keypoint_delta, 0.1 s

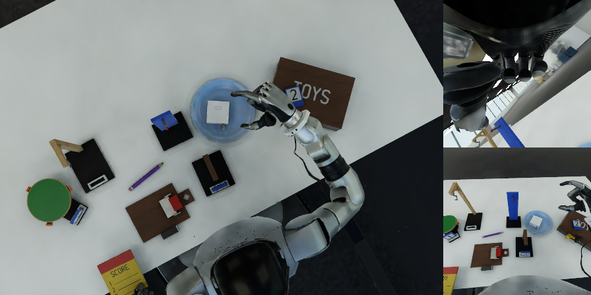R 46 1091 158, -95 26 -19, 30 48 -83, 67, tips -12 -52 139, -14 -135 134, 5 -76 88, 19 -80 86, 30 -85 75. L -211 1297 -270, 7 -1 100, 0 100 1, 6, tips 1 85 131, -2 105 130, 7 79 84, 22 81 85, 36 82 77. Camera 1339, 0 100 7, 100 0 0

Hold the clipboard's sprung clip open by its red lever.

R500500500499498504501502496t500500500i500500500m500500500l500500500 L500495499500494500500506500i500500500l500500500
